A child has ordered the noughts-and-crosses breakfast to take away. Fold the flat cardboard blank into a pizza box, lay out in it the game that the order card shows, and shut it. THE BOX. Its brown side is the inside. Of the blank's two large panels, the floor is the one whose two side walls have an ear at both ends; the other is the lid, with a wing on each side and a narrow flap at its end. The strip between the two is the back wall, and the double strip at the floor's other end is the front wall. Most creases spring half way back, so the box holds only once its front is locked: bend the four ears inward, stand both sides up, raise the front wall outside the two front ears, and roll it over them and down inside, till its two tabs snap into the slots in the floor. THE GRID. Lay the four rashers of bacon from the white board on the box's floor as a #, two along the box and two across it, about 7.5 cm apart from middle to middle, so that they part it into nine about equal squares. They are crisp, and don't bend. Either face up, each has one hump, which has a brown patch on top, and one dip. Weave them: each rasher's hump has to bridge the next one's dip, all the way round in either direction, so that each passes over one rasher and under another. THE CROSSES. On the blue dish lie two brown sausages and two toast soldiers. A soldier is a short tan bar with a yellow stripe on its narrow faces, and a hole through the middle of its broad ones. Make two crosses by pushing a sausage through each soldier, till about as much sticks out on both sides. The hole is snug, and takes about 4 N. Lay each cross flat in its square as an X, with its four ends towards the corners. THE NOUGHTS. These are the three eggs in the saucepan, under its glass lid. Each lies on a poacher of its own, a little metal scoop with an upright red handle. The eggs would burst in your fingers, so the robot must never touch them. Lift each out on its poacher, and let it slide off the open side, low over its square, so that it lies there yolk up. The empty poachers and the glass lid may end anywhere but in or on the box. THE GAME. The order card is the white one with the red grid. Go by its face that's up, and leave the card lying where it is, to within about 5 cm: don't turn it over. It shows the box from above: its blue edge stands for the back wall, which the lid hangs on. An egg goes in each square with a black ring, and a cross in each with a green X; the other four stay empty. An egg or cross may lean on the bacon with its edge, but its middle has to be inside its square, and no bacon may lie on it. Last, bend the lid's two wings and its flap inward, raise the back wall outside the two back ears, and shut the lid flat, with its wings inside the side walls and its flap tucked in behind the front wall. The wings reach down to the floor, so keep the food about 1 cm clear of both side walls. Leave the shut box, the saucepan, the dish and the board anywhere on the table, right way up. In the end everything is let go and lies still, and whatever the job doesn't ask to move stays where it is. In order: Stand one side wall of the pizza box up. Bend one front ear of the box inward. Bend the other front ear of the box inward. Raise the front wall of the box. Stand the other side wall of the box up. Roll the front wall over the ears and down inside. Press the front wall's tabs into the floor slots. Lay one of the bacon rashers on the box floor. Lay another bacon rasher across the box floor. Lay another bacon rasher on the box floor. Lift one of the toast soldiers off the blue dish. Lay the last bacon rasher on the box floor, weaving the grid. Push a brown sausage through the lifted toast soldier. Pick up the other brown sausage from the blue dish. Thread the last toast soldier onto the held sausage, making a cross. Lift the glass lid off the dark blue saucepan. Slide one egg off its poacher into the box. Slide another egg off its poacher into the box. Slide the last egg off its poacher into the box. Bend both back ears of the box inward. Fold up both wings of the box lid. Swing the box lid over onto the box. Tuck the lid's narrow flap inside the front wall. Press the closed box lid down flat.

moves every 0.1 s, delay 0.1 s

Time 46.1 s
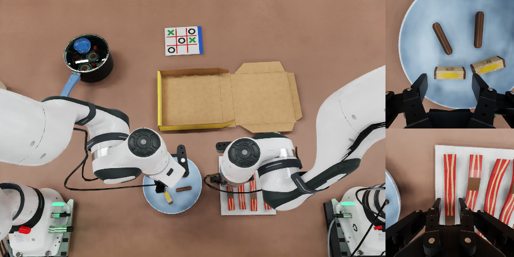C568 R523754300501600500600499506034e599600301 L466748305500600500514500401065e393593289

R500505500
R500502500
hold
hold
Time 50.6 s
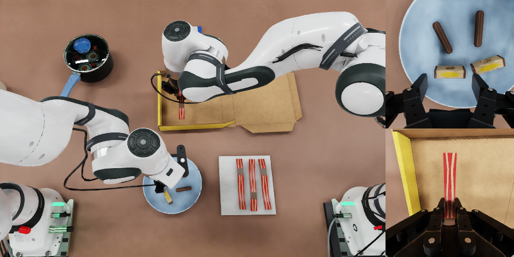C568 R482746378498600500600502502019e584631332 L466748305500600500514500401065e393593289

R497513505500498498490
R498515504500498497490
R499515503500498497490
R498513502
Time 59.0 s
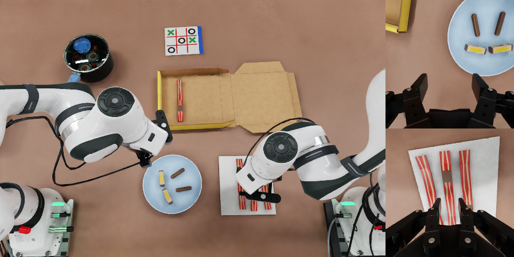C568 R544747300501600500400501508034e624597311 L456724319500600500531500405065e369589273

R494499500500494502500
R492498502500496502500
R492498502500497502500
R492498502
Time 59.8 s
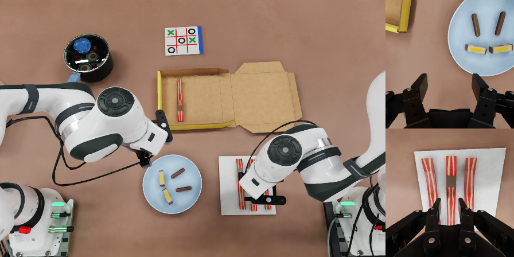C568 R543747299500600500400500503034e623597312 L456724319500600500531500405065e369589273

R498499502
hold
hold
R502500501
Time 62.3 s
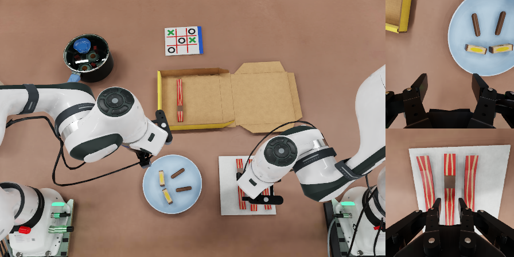C568 R543752300500600499400500502034e617597311 L455724319500600500531500405065e369589273

hold
R500503500
R500506500
R500508499
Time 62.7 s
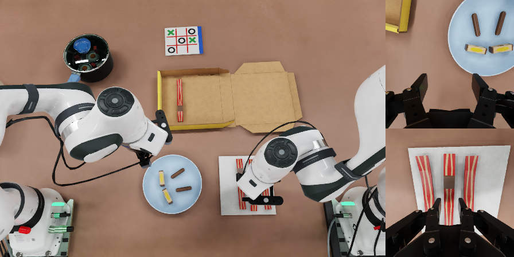C568 R543752300499600500400499502034e616597310 L455724319500600500531500405065e369589273

R500508499
R500506498
R500505498
R500504498e499505510
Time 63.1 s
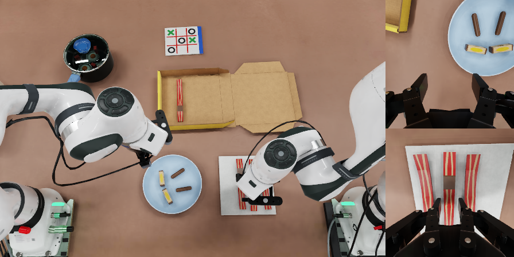C568 R542754300499600501400499502034e614598311 L455724319500600500531500405065e369589273

R501503497e501504510
R501502496
R501502495497502499500
R501502495497502499500
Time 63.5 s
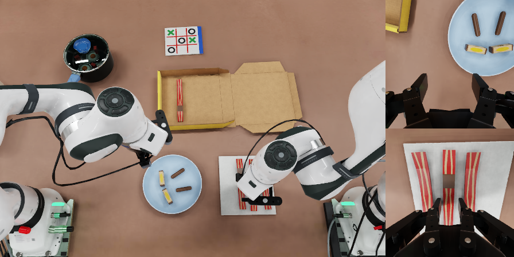C568 R542755301499600502400499501034e614598311 L455724319500600500531500405065e369589273

R501502495497502499500
R502502495497502499500
R502502495497501499500
R501502495
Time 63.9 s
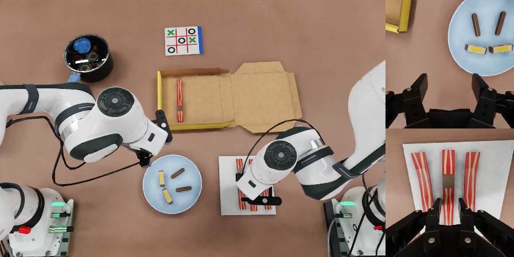C568 R542755301499600502400499503034e614598311 L455724319500600500531500405065e369589273

R500501496
R499500498498500500466
R499500499499500500466
R500500500500500500467
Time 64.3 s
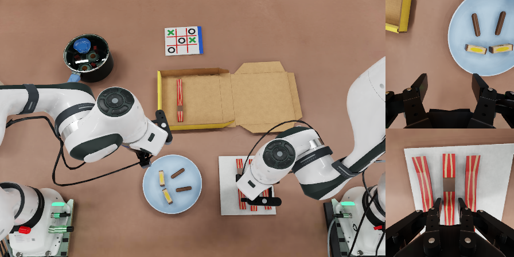C568 R543755299500600499400500504019e614599313 L455724319500600500531500405065e369589273

R500499500501499500481
R500499500501499500481
R501499500501499500481
hold
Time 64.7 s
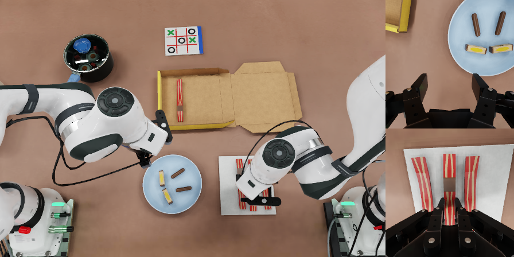C568 R542755299500600499400500503019e614600314 L455724319500600500531500405065e369589273

R501500502
R501500502
R501500502
R501495502
R501489502
R502479502
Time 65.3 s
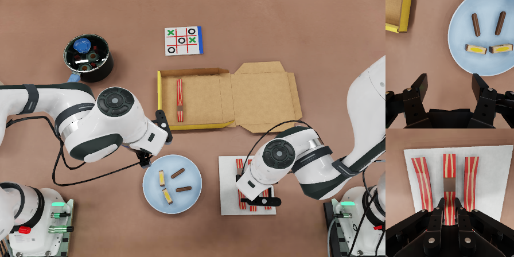C568 R542754299500600499400500503019e615599314 L455724319500600500531500405065e369589273

R504473501
R499469512499506499490
R493469523499512499490
R479476542497523499490
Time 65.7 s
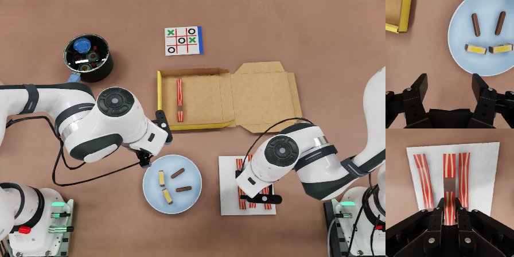C568 R541746302499600503400499506019e623597312 L455724319500600500530500405065e369589273

R465481556496530500490
R454487566496536500490
R449491571497538500490
R446494570498539499490e466520528
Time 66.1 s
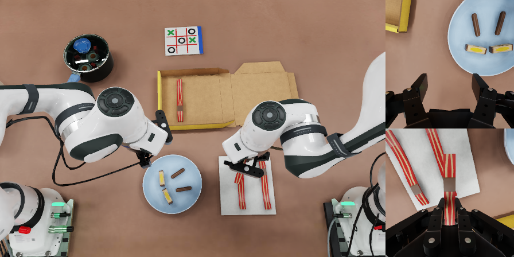C568 R533741322499600502406498535019e623598314 L455724319500600500530500405065e369589273

R445494567497540499490
R444496565496540500490
R444499565494540501490
R443502566493540501490
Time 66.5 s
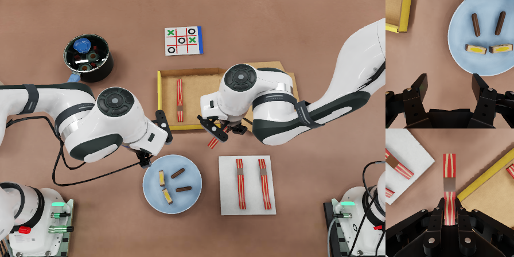C568 R517737350500600506431495573019e614605322 L455724319500600500531500405065e369589273

R443504567493541501490
R441506567493541501490
R439507567494540501490
R440517563494537501490
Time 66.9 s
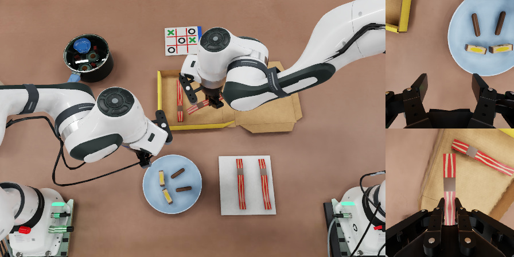C568 R504736374500600505467495594019e605617333 L455724319500600500531500405065e369589273

R442526558494534502490
R454537536494523502490
R467544517494513502490
R478534502495506501490
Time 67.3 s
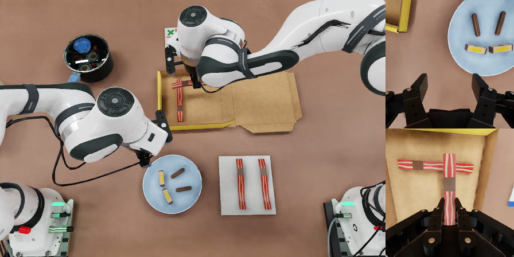C568 R494743390501600504491496600019e595630339 L455724319500600500531500405065e369589273

R484518496496504501490
R487503496498502501490
R488496496
R490495494
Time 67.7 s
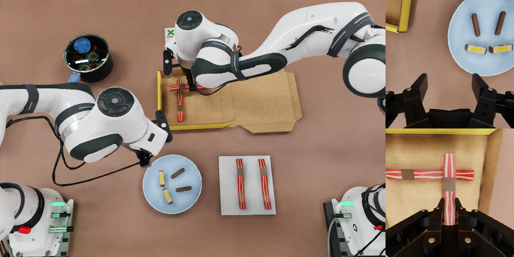C568 R492750391500600501495499600019e592638342 L455724319500600500531500405065e369589273

R491496493
R493498493
R496499495
R499500498
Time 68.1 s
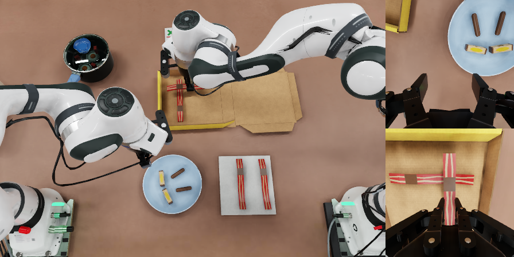C568 R490749390500600501495499600019e591638341 L455724319500600500531500405065e369589273

hold
R502500500
R502499500
hold
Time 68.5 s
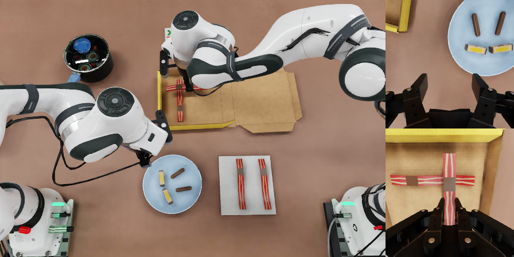C568 R489749390500600500496500600019e590638341 L455724319500600500531500405065e369589273

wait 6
R501508499
R501517499
R501521499
R500524500
R497522500
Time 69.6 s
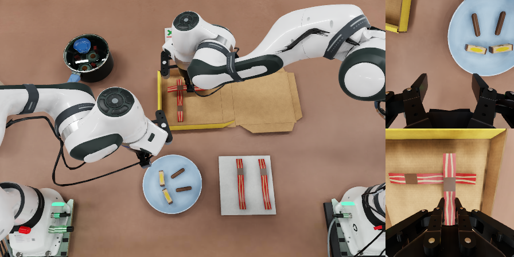C568 R491751390501600500496500600019e590638341 L455724319500600500531500405065e369589273

R495520501
R494517501
R494514502
R493512502
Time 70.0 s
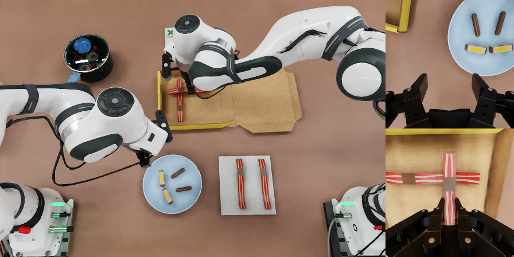C568 R491754389501600498497502600019e590640342 L455724319500600500531500405065e369589273

R493510502
R493510502
R493510503
R494510503
R495509503
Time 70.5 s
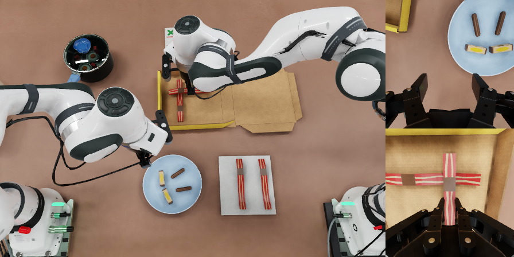C568 R491755389501600499496501600019e589640342 L455724319500600500531500405065e369589273

R496507503
R498503504
R498500504
R499500503
